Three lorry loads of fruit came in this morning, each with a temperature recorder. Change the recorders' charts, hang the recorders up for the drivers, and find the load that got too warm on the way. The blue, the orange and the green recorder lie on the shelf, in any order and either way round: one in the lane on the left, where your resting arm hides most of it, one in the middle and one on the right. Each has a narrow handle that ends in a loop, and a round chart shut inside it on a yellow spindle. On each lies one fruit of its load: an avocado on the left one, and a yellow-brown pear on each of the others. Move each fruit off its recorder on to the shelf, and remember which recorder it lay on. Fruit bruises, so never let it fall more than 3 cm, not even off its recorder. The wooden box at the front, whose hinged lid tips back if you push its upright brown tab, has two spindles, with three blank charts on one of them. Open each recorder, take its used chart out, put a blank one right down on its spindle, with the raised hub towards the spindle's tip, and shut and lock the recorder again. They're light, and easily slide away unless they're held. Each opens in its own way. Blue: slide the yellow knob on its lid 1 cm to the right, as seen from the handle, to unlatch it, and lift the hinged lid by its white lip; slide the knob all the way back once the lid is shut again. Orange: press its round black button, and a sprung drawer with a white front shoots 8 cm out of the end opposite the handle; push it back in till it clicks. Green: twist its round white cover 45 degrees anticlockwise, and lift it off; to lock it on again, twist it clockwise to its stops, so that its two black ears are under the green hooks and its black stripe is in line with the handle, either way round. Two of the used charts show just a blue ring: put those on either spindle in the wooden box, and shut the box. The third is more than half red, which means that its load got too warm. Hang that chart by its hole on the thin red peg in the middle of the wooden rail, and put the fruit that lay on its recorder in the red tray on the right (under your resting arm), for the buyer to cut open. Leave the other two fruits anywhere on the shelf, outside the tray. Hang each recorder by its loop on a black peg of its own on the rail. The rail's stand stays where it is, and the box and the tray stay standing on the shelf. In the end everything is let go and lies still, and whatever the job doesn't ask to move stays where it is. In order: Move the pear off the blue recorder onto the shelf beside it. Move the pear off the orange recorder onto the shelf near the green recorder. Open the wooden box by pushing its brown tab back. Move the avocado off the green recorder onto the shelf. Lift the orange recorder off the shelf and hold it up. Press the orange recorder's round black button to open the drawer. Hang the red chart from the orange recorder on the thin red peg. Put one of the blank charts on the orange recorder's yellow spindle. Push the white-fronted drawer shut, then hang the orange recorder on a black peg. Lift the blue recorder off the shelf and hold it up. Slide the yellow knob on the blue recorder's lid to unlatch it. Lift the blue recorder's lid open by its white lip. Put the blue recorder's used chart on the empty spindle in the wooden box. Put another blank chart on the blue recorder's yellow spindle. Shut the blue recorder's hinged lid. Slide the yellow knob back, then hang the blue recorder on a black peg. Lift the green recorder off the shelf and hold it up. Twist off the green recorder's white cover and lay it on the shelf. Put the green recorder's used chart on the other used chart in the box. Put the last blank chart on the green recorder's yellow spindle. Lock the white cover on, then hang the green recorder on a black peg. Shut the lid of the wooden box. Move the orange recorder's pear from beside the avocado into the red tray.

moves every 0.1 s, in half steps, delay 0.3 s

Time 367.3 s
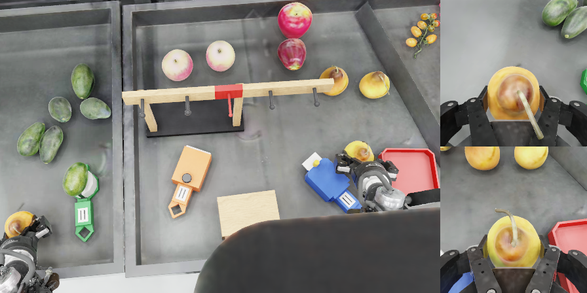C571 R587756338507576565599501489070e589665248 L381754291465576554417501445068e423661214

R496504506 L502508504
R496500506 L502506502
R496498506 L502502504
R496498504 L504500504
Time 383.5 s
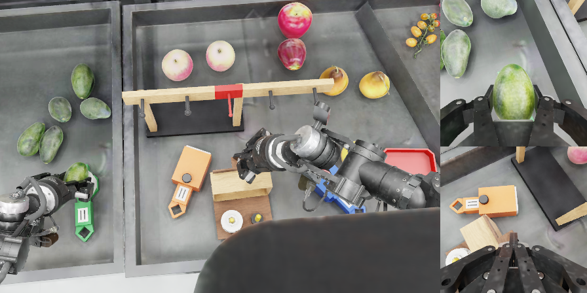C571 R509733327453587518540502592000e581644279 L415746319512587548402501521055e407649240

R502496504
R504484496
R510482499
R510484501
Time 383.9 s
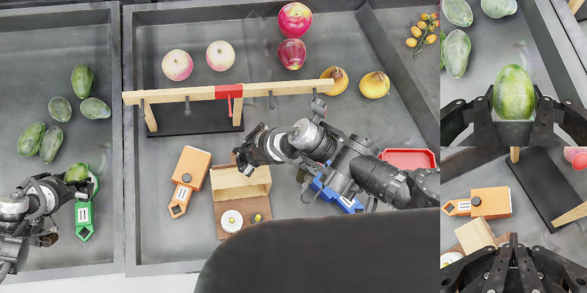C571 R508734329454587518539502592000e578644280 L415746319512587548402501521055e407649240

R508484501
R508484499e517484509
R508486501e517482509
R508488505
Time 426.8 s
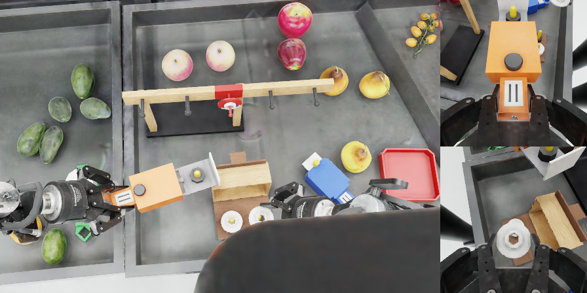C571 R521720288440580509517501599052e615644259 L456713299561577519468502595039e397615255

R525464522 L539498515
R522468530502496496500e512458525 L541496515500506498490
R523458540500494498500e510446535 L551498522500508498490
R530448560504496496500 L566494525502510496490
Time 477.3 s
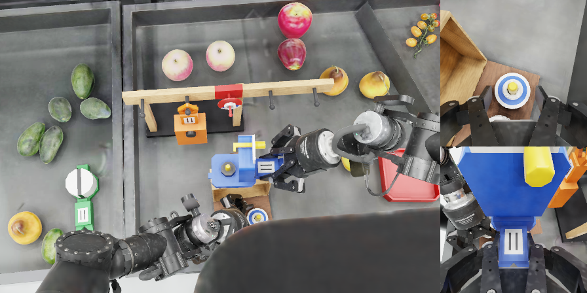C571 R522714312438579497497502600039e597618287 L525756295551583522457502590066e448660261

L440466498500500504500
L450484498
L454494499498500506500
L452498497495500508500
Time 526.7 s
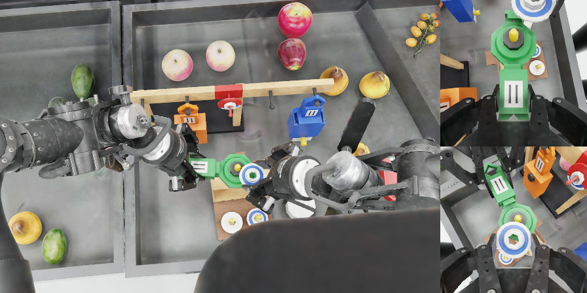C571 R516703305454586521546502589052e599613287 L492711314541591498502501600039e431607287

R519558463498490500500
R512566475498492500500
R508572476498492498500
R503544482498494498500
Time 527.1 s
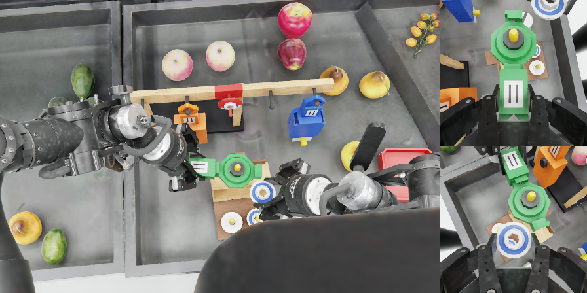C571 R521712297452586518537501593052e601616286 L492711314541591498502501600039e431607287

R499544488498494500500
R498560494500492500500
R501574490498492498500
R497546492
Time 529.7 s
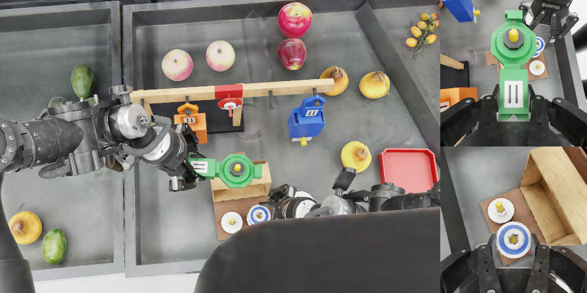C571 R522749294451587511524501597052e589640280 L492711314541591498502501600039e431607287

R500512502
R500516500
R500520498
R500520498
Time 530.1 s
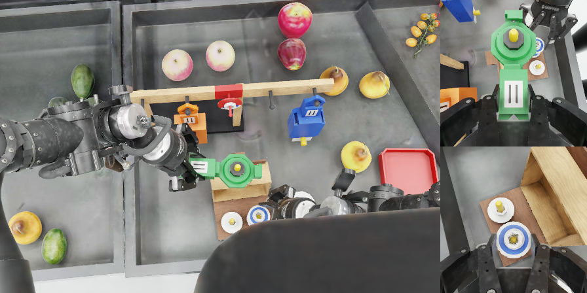C571 R522751294451587511524501597052e589641280 L492711314541591498502501600039e431607287

R500518498
R500516498e499518486
R500514498e501518486
R500514498
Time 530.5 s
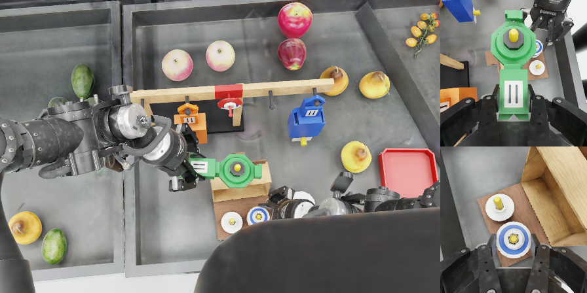C571 R522754294451587511524501597052e587644278 L492711314541591498502501600039e431607287

R500514500
R500510500
R500504500
hold
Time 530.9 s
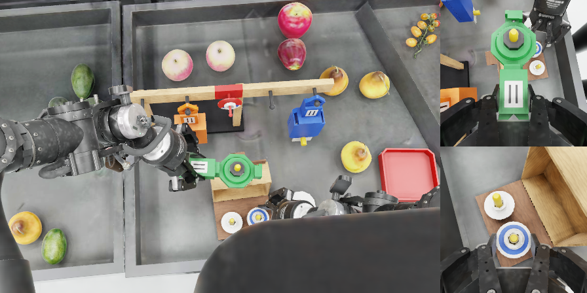C571 R522757294451587511524501597052e587646276 L492711314541591498502501600039e431607287

hold
hold
R500500500500500500515
R500500500500500500515
R500500500500500500511
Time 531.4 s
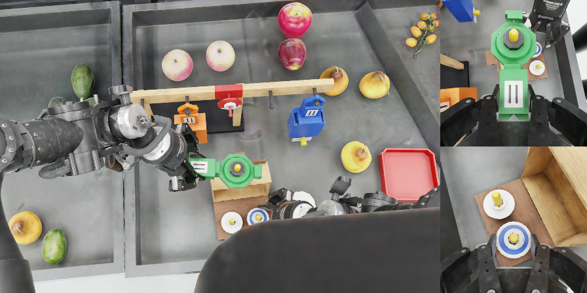C571 R522757294451587511524501597052e586647276 L492711314541591498502501600039e431607287

hold
hold
hold
hold
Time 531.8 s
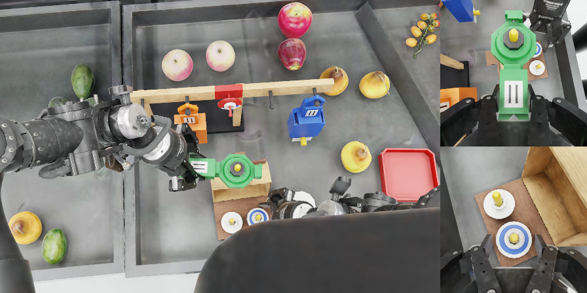C571 R522758293451587511524501597066e586647276 L492711314541591498502501600039e431607287

R500498500
hold
R502486502
R504472504
R492460505
R482454505
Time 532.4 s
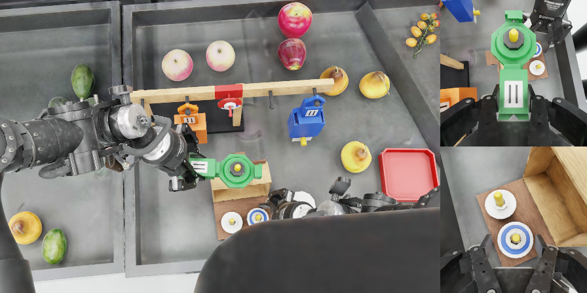C571 R522757293451587511524502597066e587646276 L492711314541591498502501600039e431607287

R456468499
R438486498e474514496
R426492491e465522491
R445498486
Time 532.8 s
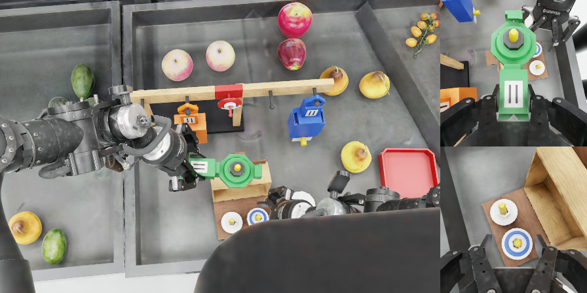C571 R518750293452587511525501597066e587643278 L492711314541591498502501600039e431607287

R459500489
R476508496
R490516497
R498528496
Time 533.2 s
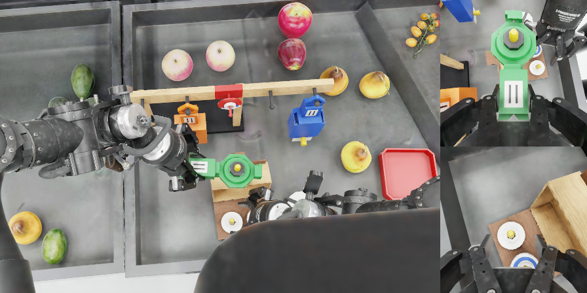C571 R507749292451587511524501597066e582646278 L492711314541591498502501600039e431607287

R500532494e490526477
R498524494e493522479
R499520492
R498518494
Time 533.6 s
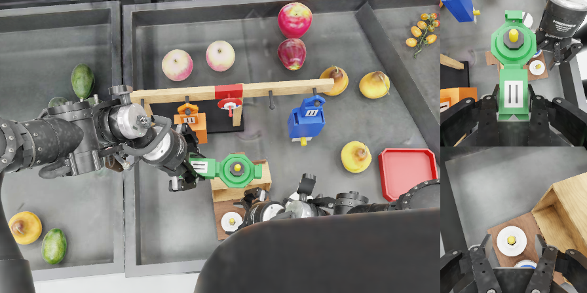C571 R506753292451586512524500597066e579649276 L492711314541591498502501600039e431607287

R496518496
R498516496
R498512494
R498512496
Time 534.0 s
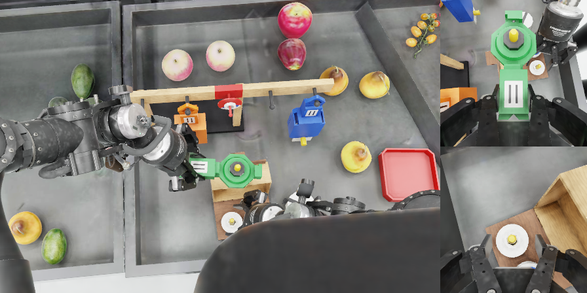C571 R506757292451587512525501597066e577652273 L492711314541591498502501600039e431607287

R498514496
R498510496e497514484
R498506494e503510488
R500504494
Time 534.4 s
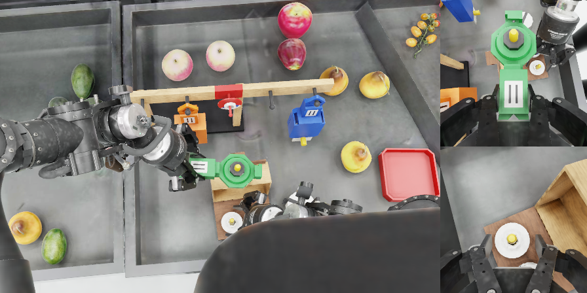C571 R506760292451587512525501597066e576653271 L492711314541591498502501600039e431607287

hold
hold
hold
hold
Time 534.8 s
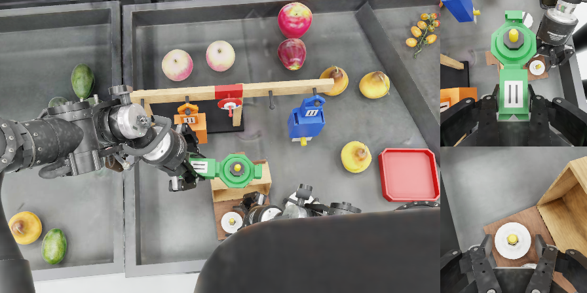C571 R506760292451587512524501597066e576654270 L492711314541591498502501600039e431607287

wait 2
R500500498500500500495
R500500498500500500495
R500500500500500500490
R502500502500500500490
R502500502500500500490
R502500500500500500490
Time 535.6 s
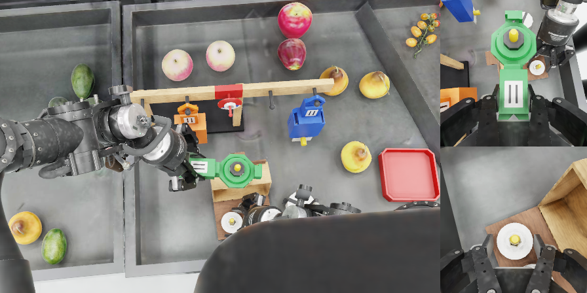C571 R505760291451586511524501597060e575654270 L492711314541591498502501600039e431607287

R502500500500500500490
R502500500500500500490
R500500500500500500495
R500500500500500500495
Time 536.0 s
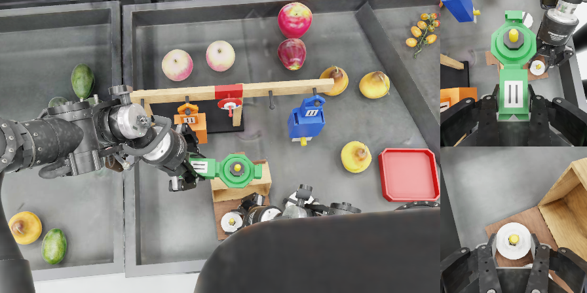C571 R506760291451586511524501597052e576654270 L492711314541591498502501600039e431607287

R500500500500500500495
R500500500500500500505
hold
hold
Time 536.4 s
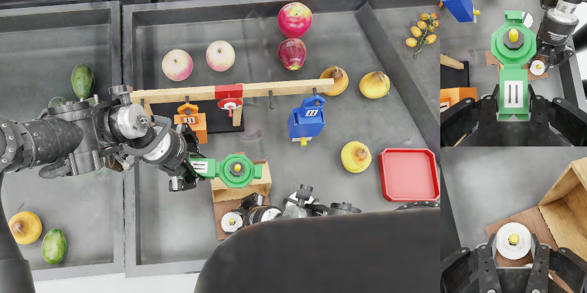C571 R506760291451586511524501597052e576654270 L492711314541591498502501600039e431607287

R500494500
R500486500
R500470502
R500460504
R500454504
R500450504
R512432501505498508500
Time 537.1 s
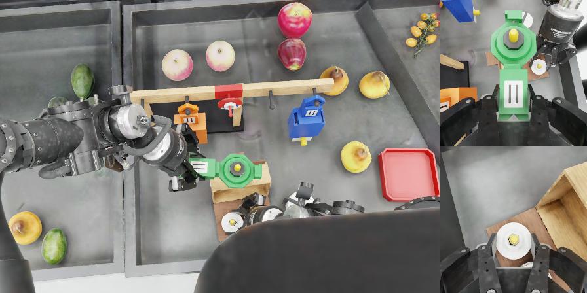C571 R506755291451587511524502597052e580652272 L492711314541591498502501600039e431607287

R524414500509496515500e586470500
R540402505507498517500e601460495
R546398507503500516500
R543394517499504512500
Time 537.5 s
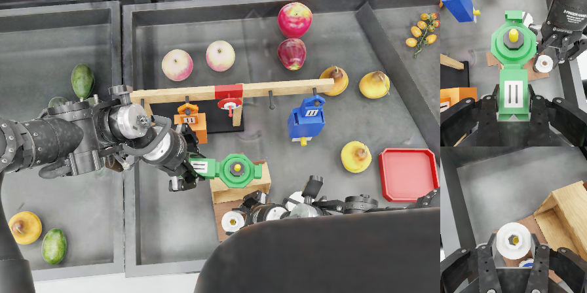C571 R507742290446583512521500598052e590646275 L492711314541591498502501600039e431607287

R536388527493508512500
R519392541492516505500
R508398557492524497500
R485408571499528492500
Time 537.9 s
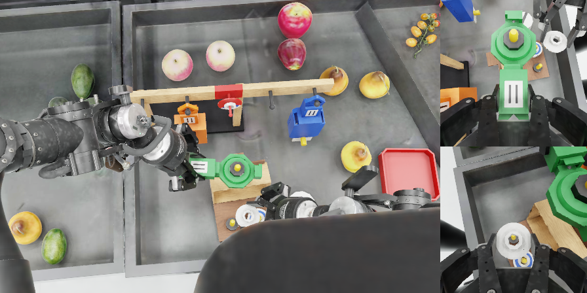C571 R514720290438578510523506597052e606636275 L492711314541591498502501600039e431607287

R472422584503530486500
R466452560503520490500
R469480534504508496500
R480498521502504496500e468474528
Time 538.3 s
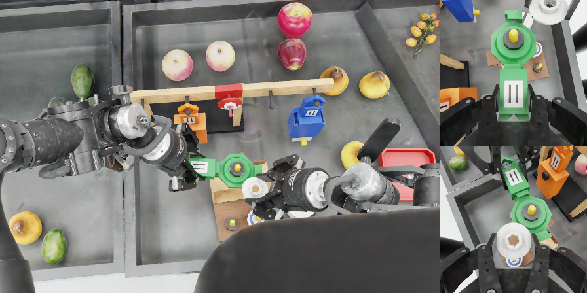C571 R514703305447582520545508589052e608628278 L492711314541591498502501600039e431607287

R483496519502504498500e470464530
R486488525504504498500
R489492517
R489502509
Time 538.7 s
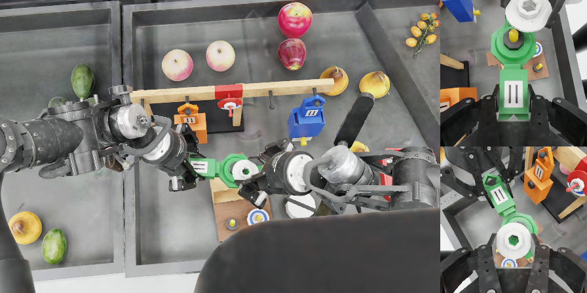C571 R510702310451584523550506587052e601626283 L492711314541591498502501600039e431607287

R489506507e479474517
R490510505e477470518
R491500511
R492496505
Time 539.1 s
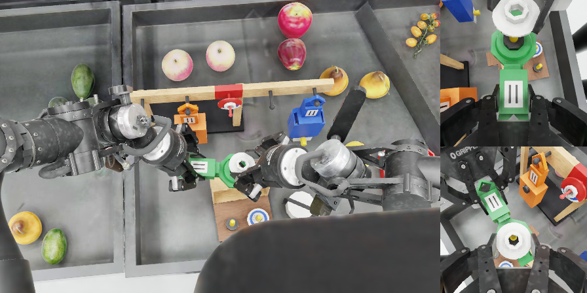C571 R509703311451584523551506586052e598624285 L492711314541591498502501600039e431607287

R494498500
R496498500
hold
hold
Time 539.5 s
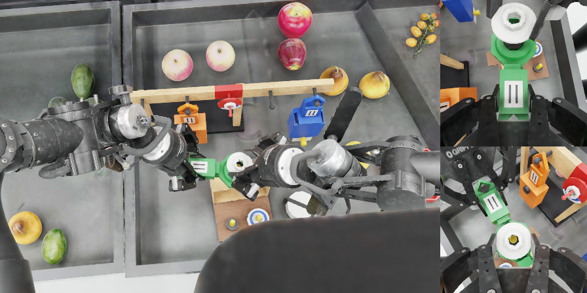C571 R508703312451584524551505586052e596621287 L492711314541591498502501600039e431607287

R498502502502500498500
R498506502
R498506500
R500506500e487482509
R500510500e487482509
R498506504
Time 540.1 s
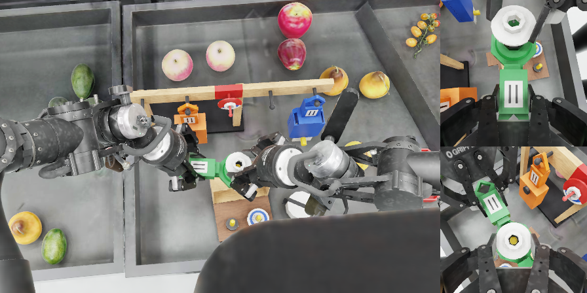C571 R507703313452584525551504586052e595621287 L492711314541591498502501600039e431607287

R498512502
R498516498
R498514496
R498514496
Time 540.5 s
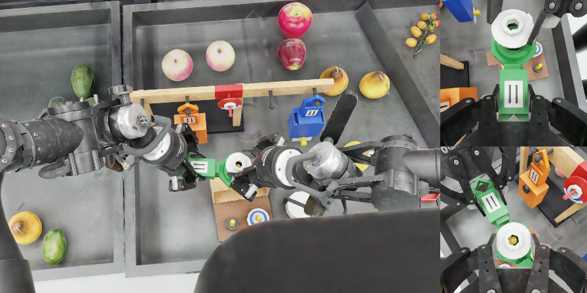C571 R507705313452584525551503586052e593619288 L492711314541591498502501600039e431607287

R498516498e490498503
R500514498e490496503
R498506502
R498506500
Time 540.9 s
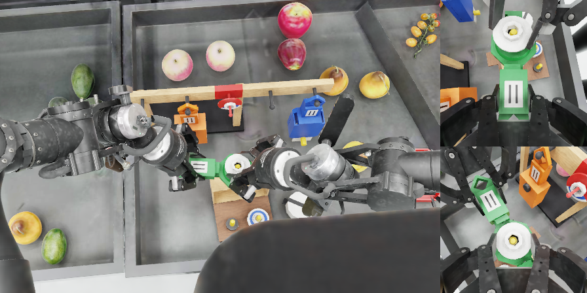C571 R507709313452584525551504586052e592620288 L492711314541591498502501600039e431607287

R500506500
hold
hold
hold
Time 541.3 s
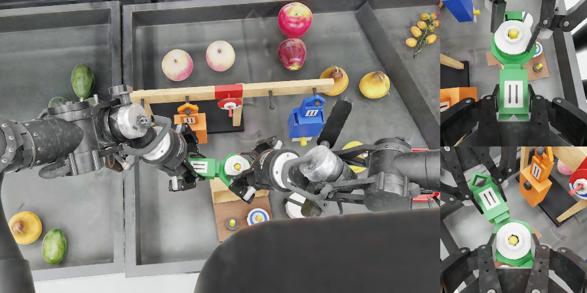C571 R507710313452584525551504586052e591620288 L492711314541591498502501600039e431607287

hold
R500500498498500498516
R500500500500500498516
R498498502500498500511
hold
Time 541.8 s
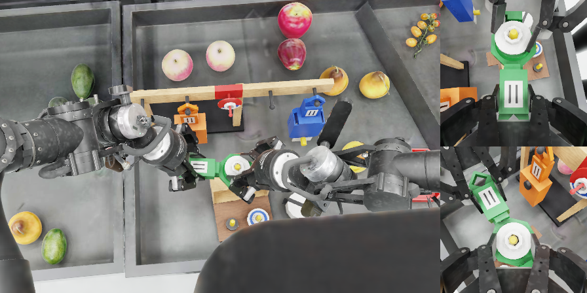C571 R507710312452585524551504586056e591620288 L492711314541591498502501600039e431607287

hold
hold
hold
hold
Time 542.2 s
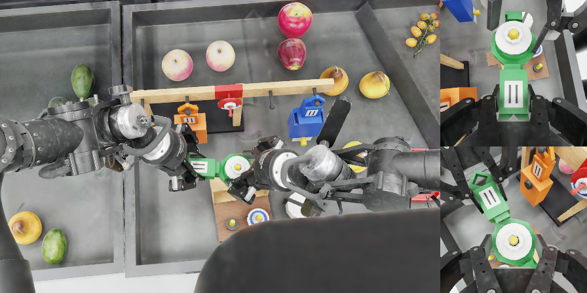C571 R507710313452584524550504586066e591620288 L492711314541591498502501600039e431607287

hold
R506490496
R511480493
R525472492502504500500
R537470489502506500500
R551500486498510498500
R557528488498514496500
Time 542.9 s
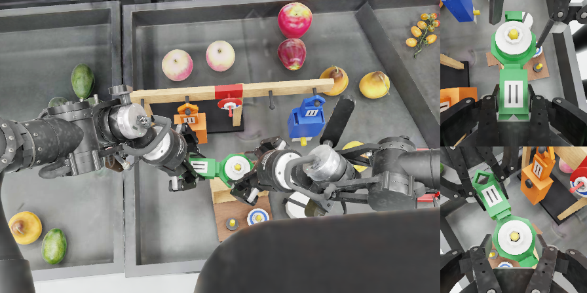C571 R509707311453585524551504586066e594619288 L492711314541591498502501600039e431607287

R555540484498514496500
R547546483496514498500
R549554483496514498500
R551558482496514498500
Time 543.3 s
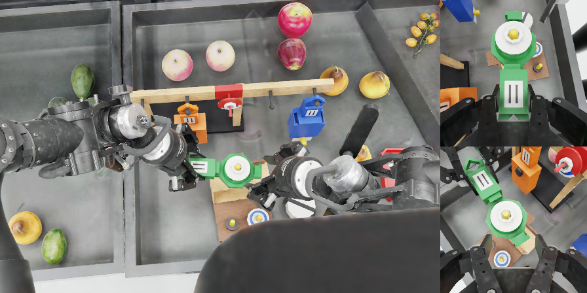C571 R519709309456585528557503582066e600619285 L492711314541591498502501600039e431607287

R549560481496514498500
R547562483496514496500
R547564483496512496500
R527540488498506498500
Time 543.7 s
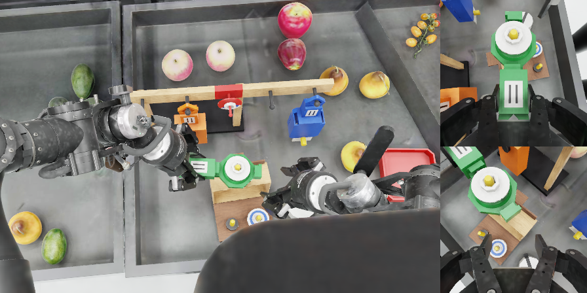C571 R529720306460586530565504576066e604624282 L492711314541591498502501600039e431607287

R525540486498508500500
R533550486500510500500
R544564479496512498500
R523540484496508498500
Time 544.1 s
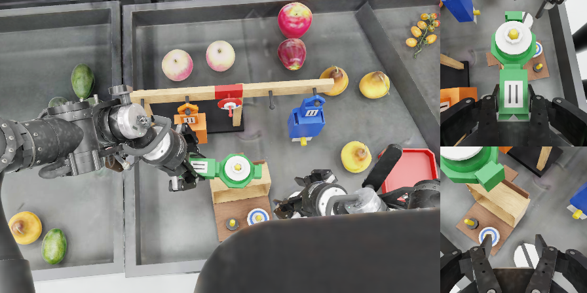C571 R536729305463587533570503571066e606629279 L492711314541591498502501600039e431607287

R521534485498506498500
R525538488500506500500
R529542484498506498500
R521534485498506498500
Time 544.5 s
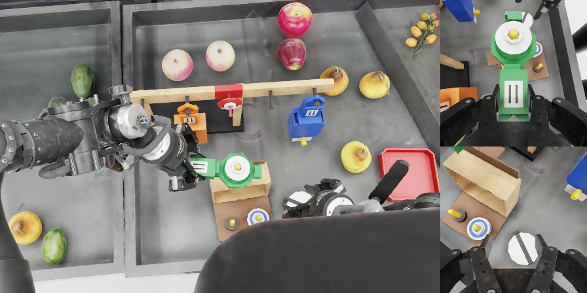C571 R542738303467588534575502566066e606634276 L492711314541591498502501600039e431607287

R515526489500506500500e505522480
R511518489e507518482
R511518489
R510514495
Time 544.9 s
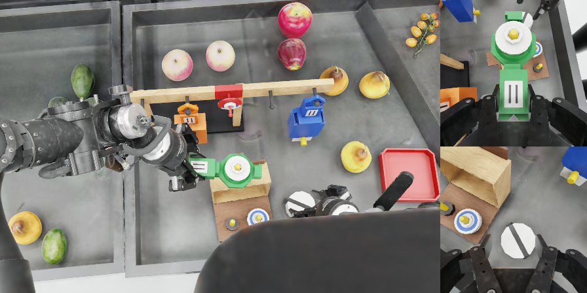C571 R547744302469588536578501563066e607638273 L492711314541591498502501600039e431607287

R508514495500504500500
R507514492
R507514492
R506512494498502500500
